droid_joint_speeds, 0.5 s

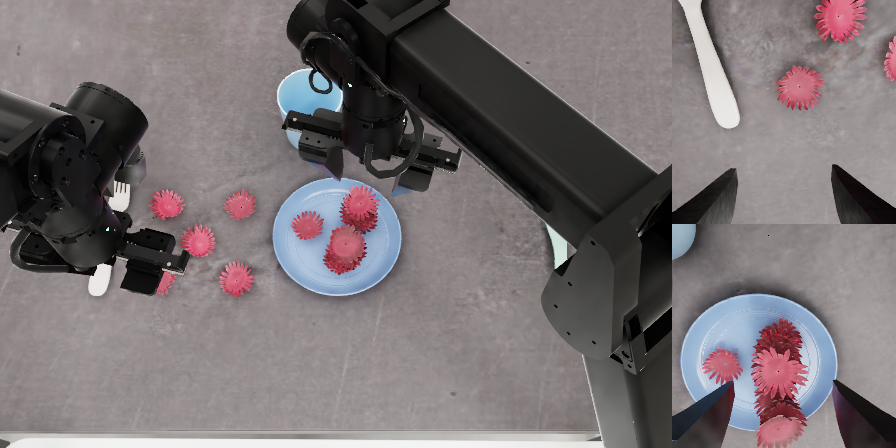R joints 38 127 120 -84 0 55, 333 -41 102, -3 -2 -100, -30 -95 3, 57. L joints -23 86 65 -70 0 -7, 228 212 93, -1 0 -100, -25 -97 0, 54. Camera -5 6 730, 42 -2 -91, 0 -100 2

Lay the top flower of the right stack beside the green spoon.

[0.03, -0.05, -0.19, 0.14, 0.00, 0.03, 0.36, 0.00, 0.00, 0.00, 0.00, -0.01, 0.00, 0.39]
